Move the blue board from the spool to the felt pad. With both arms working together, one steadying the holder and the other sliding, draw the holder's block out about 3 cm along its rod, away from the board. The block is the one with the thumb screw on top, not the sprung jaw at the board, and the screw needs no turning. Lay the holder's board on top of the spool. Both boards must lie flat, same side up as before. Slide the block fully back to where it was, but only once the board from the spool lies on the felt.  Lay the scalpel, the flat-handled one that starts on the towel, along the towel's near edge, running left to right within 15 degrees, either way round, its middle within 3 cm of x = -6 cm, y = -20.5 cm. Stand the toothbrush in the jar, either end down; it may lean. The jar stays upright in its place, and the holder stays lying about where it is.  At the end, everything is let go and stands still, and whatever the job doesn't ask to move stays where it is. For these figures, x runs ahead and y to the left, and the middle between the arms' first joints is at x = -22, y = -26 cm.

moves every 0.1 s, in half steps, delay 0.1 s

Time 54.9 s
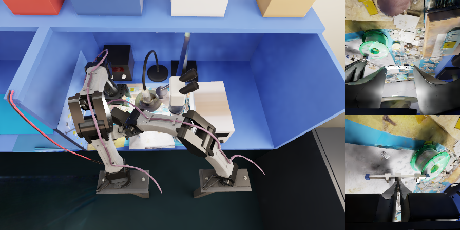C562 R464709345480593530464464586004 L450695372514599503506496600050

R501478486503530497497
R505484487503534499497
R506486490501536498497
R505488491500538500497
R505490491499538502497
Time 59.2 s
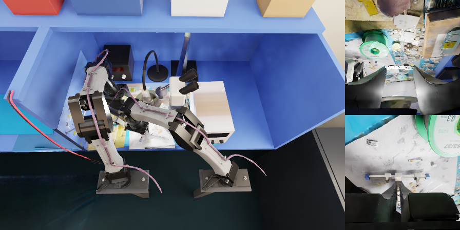C562 R473713339502600508529491595004 L450695372514599503506496600050

R503512493
R504508495
R504508495
R504506495
R504506495
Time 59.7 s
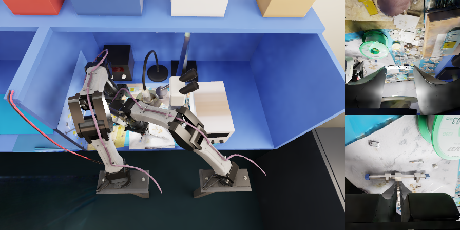C562 R473713339502600508528492596004 L450695372514599503506496600050

R504502495
R504498495
R504498495498500499527
R504498495498500499527
R501496496498500499519
R498496493
R498496493
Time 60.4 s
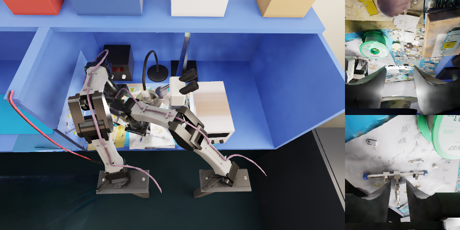C562 R474714339502600508527492596029 L450695372514599503506496600050

R498496493
R505482491505500498500
R513470490514500497500
R521460491522502500500
R523450490527500502500
R528440489524500520500
R534432490520500538500
R546432488515500544500 L506510472500490500490
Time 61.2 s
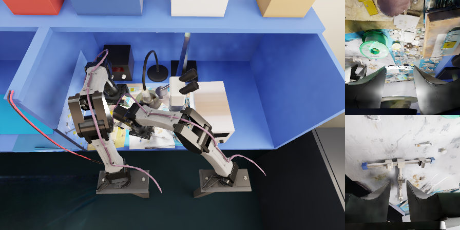C562 R481712335498599516527485595030 L450695372514599503506496600050

R546440486510498545500 L513518449500482500490
R534456494505498530500 L514512448498482499490
R534472494502498522500 L512500453502478501490
R527480496503496525500 L512498459506478502490
R530478495504496523500 L514504452502478501490
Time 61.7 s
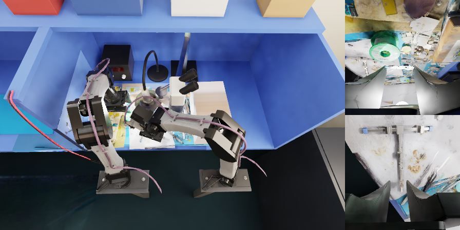C562 R490708331478596518530489595030 L452700363514599503497497600050

R519468501505498521500 L511502466502482501490
R502468505505498515500 L509506478502488501490
R495474507506498511500 L507512483502490501490
R495476509505500508500 L508508486502494501490
R495476509505500508500 L507508488
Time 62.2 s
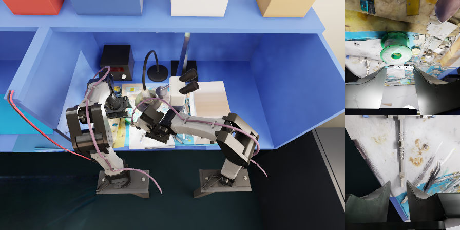C562 R493707330473595517529491595030 L453703359514599504490498599050

R494474510507500509500 L505506491
R494474510507500509500 L505506491
R496476509506500507500 L508508490
R498486506 L507510492
R499494504 L506510490
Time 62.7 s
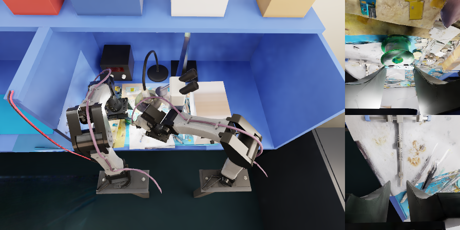C562 R492704331469593519529490595030 L453705359514599505489497599050

R499498504 L505506491
R499498504 L505502491
R499498504 L505500491
R499498504 L505500491
L505500491
L505500491
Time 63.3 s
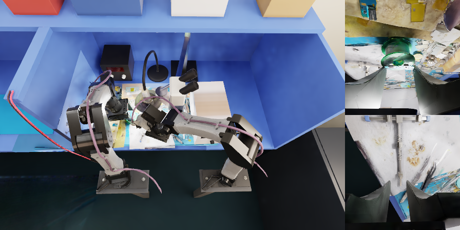C562 R493704331469593519529490595030 L453706359514599505489497599050

L504496495
L503496499
L502498501
hold
hold
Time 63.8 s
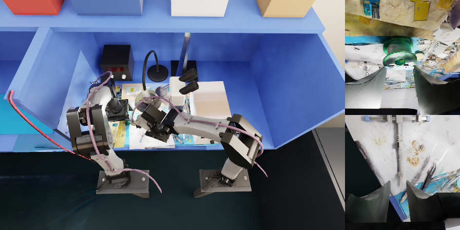C562 R493704331469593519529490595030 L454706358514599505488496599050

hold
hold
L500498500500500500514
L500500500500500500514
L500500500500500500511
hold
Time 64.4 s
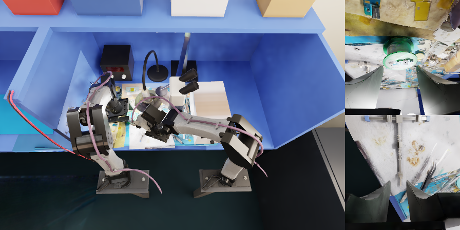C562 R493704331469593519529490595030 L454706358514599505488496599063

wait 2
L498488499
L497476501
L497466501
L495456507
R503498503500498500500 L504462491507500503500
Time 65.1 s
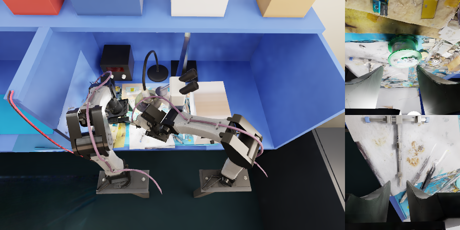C562 R492704331469593519529490595030 L454703356514599503488499599063

R505498508500494500500 L513474466507500503500
R503498508 L524494438503496499500
R501498503 L528514427498490495500
R500498496 L520516450496490494500
R500500496 L518520464498484489460
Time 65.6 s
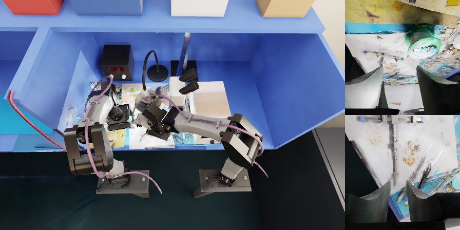C562 R493704333469593520527489596030 L458701345513599506486496599063

R500500496 L518524470497480486460
R500500496 L520526465496478483460
R500500496 L517516479498482484476
R500500496 L514512486499484485487
L511512489499484487500
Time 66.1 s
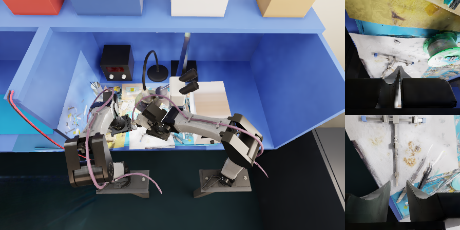C562 R493704333469593519527489596030 L460706339517598507477497597000

L511512487497484486500
L511512489497486486500
L510510491499486487500
L508510490499486487500
L508510490499486487500
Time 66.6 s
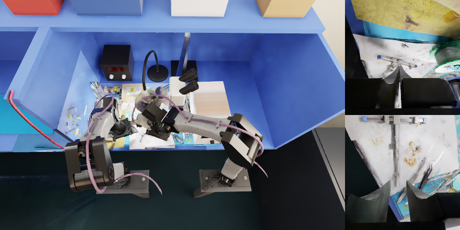C562 R493704333468593519527490596030 L461709336521597508469499595000

L507506494498490489500
L507502498497492490500
L506498502498494493500
L504498501498496493500
L504498501500496494500
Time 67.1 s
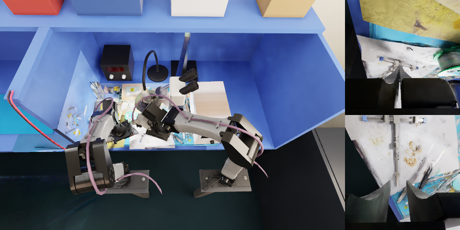C562 R493704333469593519527490596030 L462710335523597508466500594000

L504498501500498494500
L504500500500498494500
hold
hold
hold
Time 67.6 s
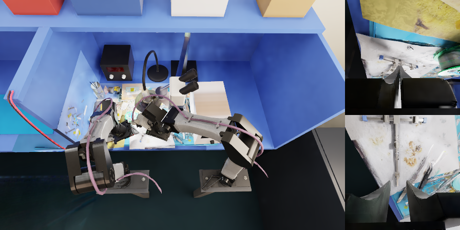C562 R493704333469593519527490596030 L462710335525596509465501594000

hold
hold
R500508500497500501500 L504510500499504502500
R502516501 L509520499499508502500
R503524499496500500500 L508528497497506501500
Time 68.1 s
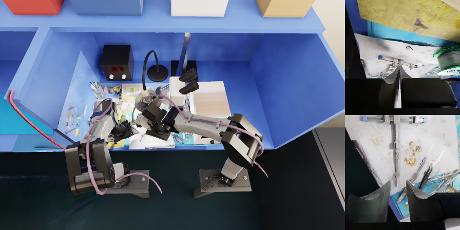C562 R492704333468593519526490596030 L462711336525596511465499594000

R503532499494500500500 L505530491496506500500
R507532498492502499500 L505522491496504500500
R512540496491502496500 L505512493
R515546495491502495500 L504506495
R516550493491500495500 L503504497
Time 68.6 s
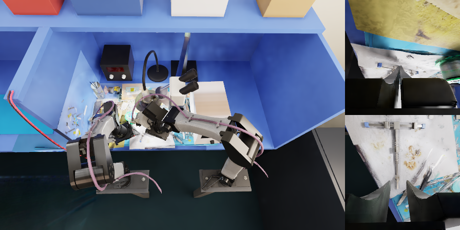C562 R491704333465592518527492596030 L463714336526596510465500594000

R516552493490500494500 L503504497
R516554493490500494500 L503504497
R516554493490500492500 L503504497
R516548493490500492500
R516542493492502493500
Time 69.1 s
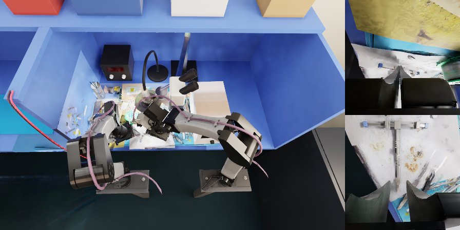C562 R491707333464592516527494596030 L463714335526596508466501594000

R515538495492502493500
R516538493492502493500
R515536495494500493500
R515536495495500492500
R513530494494500493500
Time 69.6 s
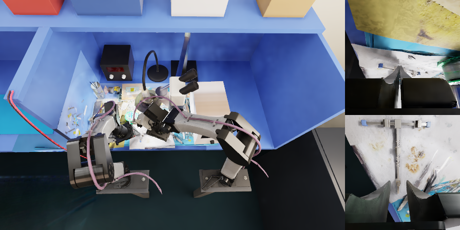C562 R492710333466593514527495596030 L463714335526596508466501594000

R508516497
R503506499
hold
hold
hold
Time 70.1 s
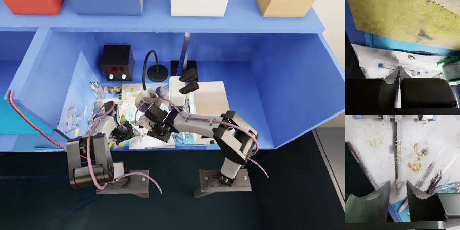C562 R493712332467593513527496596030 L463714335526596508466501594000

hold
L504500500
R502502501 L508500497
R502500501500500500478 L507498498
R500500500500500500478 L503498499
R499500502500500500489 L499496502
L499496502
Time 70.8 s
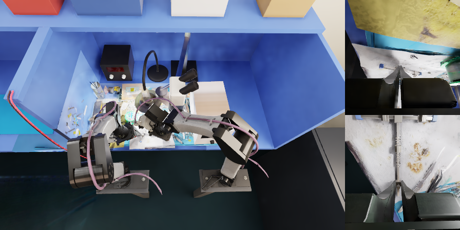C562 R493712332467593513527496596010 L464715335526596508468501595000

L499496502
L499496502
R492500503 L499496502
R485500505
R476500508
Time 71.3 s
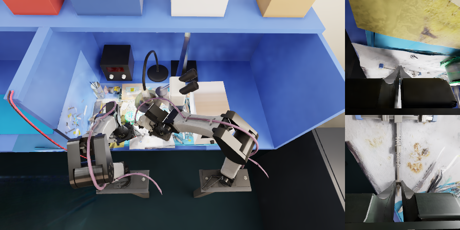C562 R493712333467593513527496596010 L464714335526596508467501594000

R471500508
R472498506
R474498507
R478498507
R477498504
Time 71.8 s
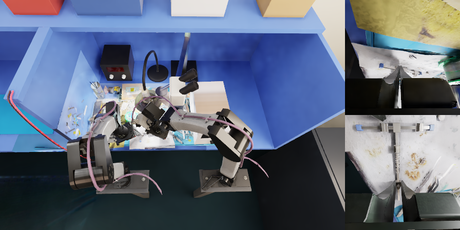C562 R489712335466593512526497596010 L464714335525597508466500594000

R477498504
R477498504
R482498502
R487498501
R489498500
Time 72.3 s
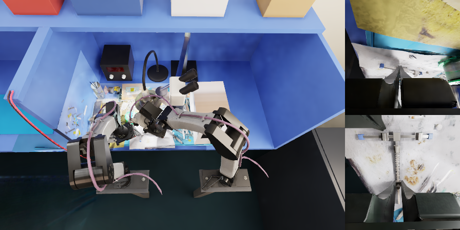C562 R487712335466593512526497596010 L464714335525597508466500594000

R490498498
R490498498
R490498498
R492498499
R494498498
R497498497
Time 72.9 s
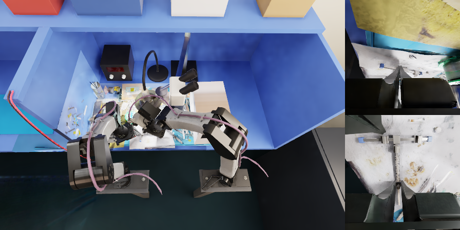C562 R486712336467593513527496596010 L464714335525597508466500594000

R497498497
hold
hold
hold
R498498499500500500521
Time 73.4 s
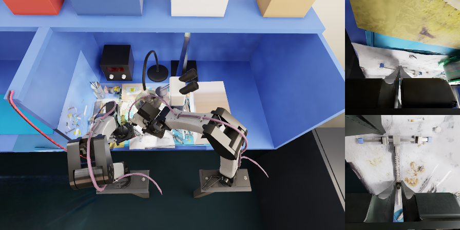C562 R486712336467594514528496596010 L464714335525596509466500594000

R498498499500500500521
R497496501502500501513
R500496500 L496502500
R501496503 L494504500
R501496503 L494504500
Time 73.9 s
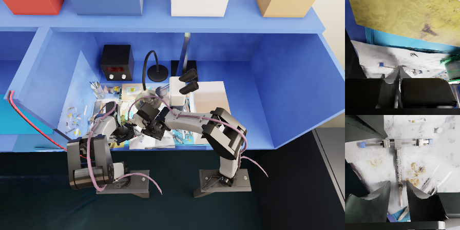C562 R486713335468594514528496596030 L465714335527596509467501594000

R501482503502498501500 L494504500
R501466503506498500500 L494504500
R499452504511496500500 L481490504
R493438506514496503500 L469476507
R511432498518504509500 L456462515504506506500
R529432492519512516500 L447450531515512512500
